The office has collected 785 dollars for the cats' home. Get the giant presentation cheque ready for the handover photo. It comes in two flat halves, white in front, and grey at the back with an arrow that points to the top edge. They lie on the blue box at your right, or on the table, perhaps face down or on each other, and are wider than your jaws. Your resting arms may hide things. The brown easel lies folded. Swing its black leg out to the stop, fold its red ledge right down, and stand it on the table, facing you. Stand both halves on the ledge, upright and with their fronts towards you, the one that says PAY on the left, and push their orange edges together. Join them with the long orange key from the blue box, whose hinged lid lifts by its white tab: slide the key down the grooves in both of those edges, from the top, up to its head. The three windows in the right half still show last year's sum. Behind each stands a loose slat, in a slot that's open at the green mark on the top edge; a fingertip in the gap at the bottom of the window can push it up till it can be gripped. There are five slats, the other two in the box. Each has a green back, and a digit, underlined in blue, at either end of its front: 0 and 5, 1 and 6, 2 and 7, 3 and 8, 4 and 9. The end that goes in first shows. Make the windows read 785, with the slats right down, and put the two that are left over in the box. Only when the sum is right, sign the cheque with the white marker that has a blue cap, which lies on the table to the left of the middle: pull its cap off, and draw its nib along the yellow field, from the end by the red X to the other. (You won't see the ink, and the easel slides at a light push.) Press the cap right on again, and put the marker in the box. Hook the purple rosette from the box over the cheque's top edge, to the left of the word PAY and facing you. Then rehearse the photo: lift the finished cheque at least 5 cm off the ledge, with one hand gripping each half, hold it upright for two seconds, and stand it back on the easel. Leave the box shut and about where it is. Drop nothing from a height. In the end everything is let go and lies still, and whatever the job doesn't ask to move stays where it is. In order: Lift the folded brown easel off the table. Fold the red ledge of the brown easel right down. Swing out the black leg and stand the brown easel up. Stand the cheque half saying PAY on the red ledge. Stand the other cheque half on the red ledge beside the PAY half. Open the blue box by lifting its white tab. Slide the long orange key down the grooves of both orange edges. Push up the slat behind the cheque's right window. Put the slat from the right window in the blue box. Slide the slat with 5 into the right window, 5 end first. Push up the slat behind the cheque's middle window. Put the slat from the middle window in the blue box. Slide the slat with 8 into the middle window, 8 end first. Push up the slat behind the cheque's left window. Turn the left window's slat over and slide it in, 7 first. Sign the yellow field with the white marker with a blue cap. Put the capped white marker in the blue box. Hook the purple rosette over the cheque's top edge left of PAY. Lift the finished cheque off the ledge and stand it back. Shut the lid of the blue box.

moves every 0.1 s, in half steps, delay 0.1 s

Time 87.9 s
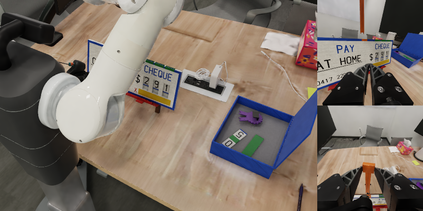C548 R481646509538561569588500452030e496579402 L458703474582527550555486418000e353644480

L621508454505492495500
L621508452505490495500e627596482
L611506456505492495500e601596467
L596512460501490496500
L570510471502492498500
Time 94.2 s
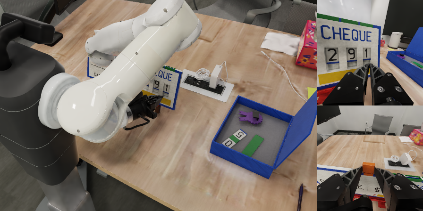C548 R475692496527563573593502464031e509602414 L503718463575520563565489425000e389685461

R497506496498500500515
hold
hold
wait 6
R496482482
R490466463
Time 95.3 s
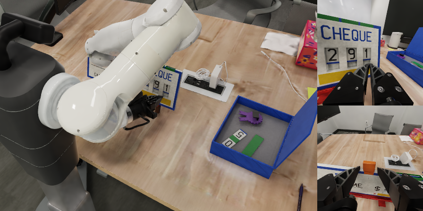C548 R474691493527564572593501464046e511601409 L503718463575520563565489425000e389685461

R531458451498504502500
R576460443495508503500
R609464445491512504500
R614468450491512504500
R609472455493514504500
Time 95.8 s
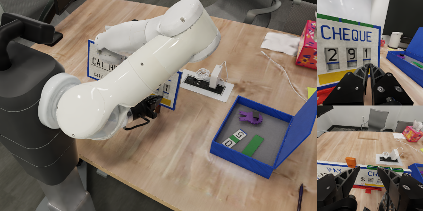C548 R495683479530571564591500458046e519597391 L503718463575520563565489425000e389685461

R598476459495514503500
R572482471496510503500
R551486481498506502500
R527490492
R512494500
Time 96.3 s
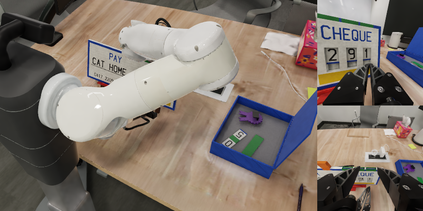C548 R508681473532573560588499453046e524598377 L503718463575520563565489425000e389685461

R502496502
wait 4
R504502501 L506504509
R506508501 L510508520
R508514500 L514510530
R509518502498500502500 L518510535500502500500
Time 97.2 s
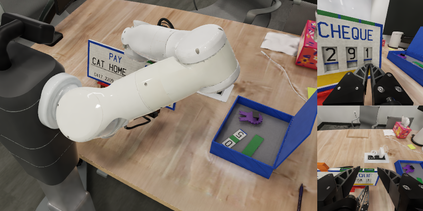C548 R509682474532573560588500453046e525599376 L505721467576520562565489425000e390684462

R509518506 L516500527
R508516509 L508490521
R506516509 L507476513
R504514509 L506470511
R504512507 L504474507
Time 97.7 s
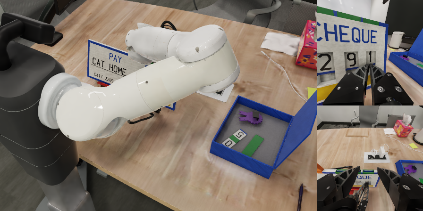C548 R511685475532574560588500453046e525600378 L507717471576520562564489424000e390683463

R504510507 L502478508e496500501
R504510507 L501480506e496502501
R503508505 L503484504
R503508504 L502488502
R501508504 L501486504
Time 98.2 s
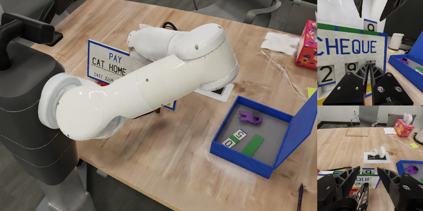C548 R512687477532574560588500453046e525601380 L508713472576520562565489424000e389682464

R502510508 L500492502
R504512509 L500498502
R504508507 L500502500
R500504502500500500460
R498502500500500500460
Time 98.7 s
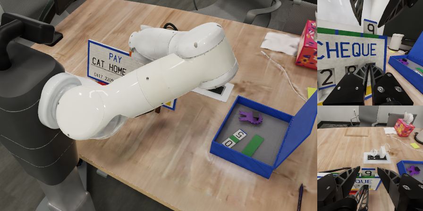C548 R512689478532574560588500453033e525601381 L508712472576520562565489424000e389682464

R498502500500500500468
R498502500500500500468
R498502500500500500468
hold
hold
hold
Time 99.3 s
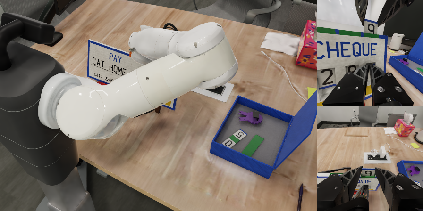C548 R512689478532574560588500453033e525601381 L508712472576520562565489425000e389682464

hold
R501488504 L491498488
R504476507 L483496475
R507456513 L466510476
R510442516 L450524488
R512434520 L442534498
R514434519 L441536502
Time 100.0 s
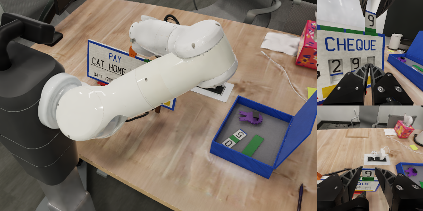C548 R513680481531574559589500453033e524598379 L500714468576519562564489424000e384683464

R514440518 L456528503e456512493
R512444516 L468520503e467512490
R509458512 L484512501
R506468509 L492506502
R505484503
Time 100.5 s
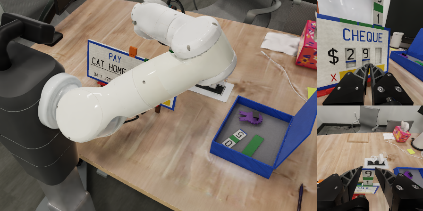C548 R515669484531574560588500453033e522595377 L493718468576520562565489425000e378685464

R504490501
R502496500
R502496500
R502498500
R502496500
R502496500
R502496500
R502498500
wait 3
R507484492497494495490
R513470485492488489490
R532480475485476479490
